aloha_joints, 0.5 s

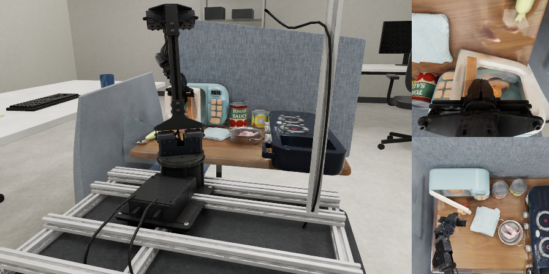R joints 27 13 11 -26 40 48, 380 144 109, 55 -6 -83, 9 100 -1, 0. Camera -559 -235 293, 91 29 -30, 30 -95 -1
[0.468, 0.234, 0.192, -0.454, 0.702, 0.845, 0.00]

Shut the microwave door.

[0.329, 0.278, 0.134, -0.308, 0.586, 0.505, 0.00]
